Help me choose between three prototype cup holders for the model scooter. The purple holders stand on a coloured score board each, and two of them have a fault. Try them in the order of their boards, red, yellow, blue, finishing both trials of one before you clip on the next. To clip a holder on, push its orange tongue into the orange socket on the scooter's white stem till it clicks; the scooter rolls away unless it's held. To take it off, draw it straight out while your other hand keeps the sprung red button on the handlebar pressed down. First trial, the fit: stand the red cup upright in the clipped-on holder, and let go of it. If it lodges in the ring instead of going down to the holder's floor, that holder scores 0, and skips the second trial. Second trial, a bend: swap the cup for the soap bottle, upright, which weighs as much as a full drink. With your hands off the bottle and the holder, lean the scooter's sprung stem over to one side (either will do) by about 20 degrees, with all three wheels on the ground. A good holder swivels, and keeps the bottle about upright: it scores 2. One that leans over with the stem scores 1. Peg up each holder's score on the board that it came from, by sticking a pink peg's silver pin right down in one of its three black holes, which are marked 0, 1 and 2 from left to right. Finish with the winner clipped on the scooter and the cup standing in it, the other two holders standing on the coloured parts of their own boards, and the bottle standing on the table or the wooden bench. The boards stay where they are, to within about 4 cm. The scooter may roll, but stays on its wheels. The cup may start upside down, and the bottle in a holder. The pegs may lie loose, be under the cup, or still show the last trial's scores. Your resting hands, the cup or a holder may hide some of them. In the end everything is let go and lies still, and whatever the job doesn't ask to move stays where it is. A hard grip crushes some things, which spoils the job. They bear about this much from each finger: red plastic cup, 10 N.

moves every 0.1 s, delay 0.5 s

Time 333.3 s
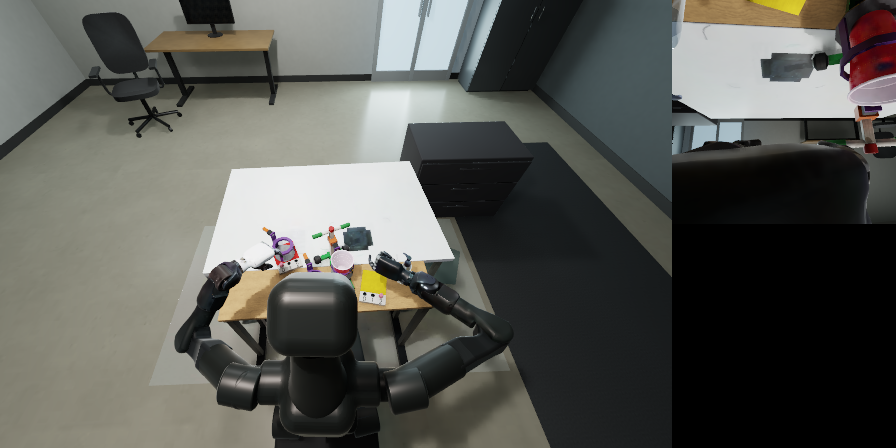C551 R541726391485558580401497484053e614703309 L440723383520596521568471567044e379731315

done
